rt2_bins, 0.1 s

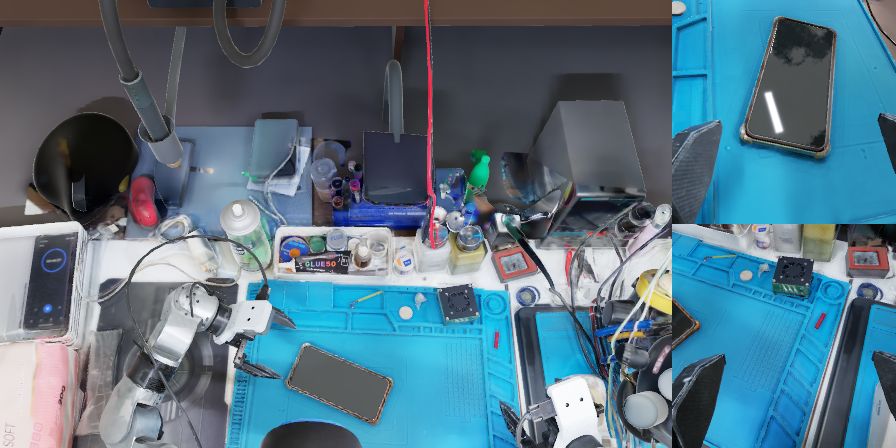R 161 -288 176, 74 30 -60, 34 -94 -4, 82. L 247 75 83, -25 -81 -53, -97 21 14, 82. Camera -8 -34 1043, 45 3 -89, 2 -100 -2

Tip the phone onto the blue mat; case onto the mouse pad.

0 128 128 128 128 128 128 0 128 121 127 131 127 119 0
